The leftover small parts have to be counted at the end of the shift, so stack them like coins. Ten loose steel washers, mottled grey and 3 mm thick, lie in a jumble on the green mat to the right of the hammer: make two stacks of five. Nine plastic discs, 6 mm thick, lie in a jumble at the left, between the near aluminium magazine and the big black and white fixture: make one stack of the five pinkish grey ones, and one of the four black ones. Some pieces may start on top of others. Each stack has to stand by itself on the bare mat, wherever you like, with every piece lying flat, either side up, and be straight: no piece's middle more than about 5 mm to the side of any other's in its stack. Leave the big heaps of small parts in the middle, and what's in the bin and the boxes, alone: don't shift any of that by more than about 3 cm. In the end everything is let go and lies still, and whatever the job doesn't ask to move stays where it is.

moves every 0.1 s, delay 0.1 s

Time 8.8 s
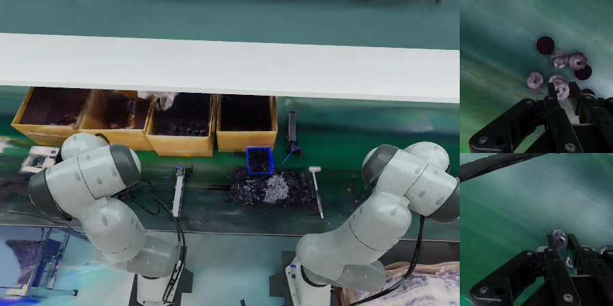C561 R665791354500600500412500453019e601641312 L373790360500600500412500452020e418634309

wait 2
R500504500 L500505500
R500509501 L500510500
R501511501 L499512500
R502509501 L499509502
R501504501 L499504502
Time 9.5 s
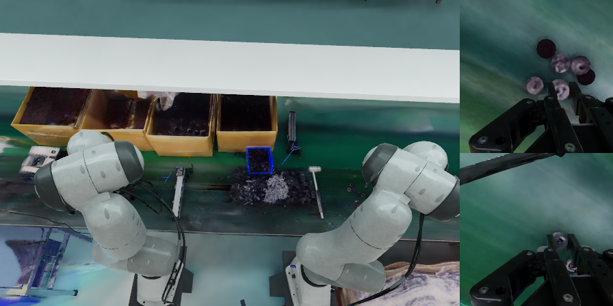C561 R665795354500600500412500453019e602642313 L373793360500600499412499452020e418635312

R501502501 L499502501
R501502501500500500514 L499501500501501500514
R501502501500500500508 L500501500501501500509
R502501500499500500508 L500501500500500500509
L500501501500500500509
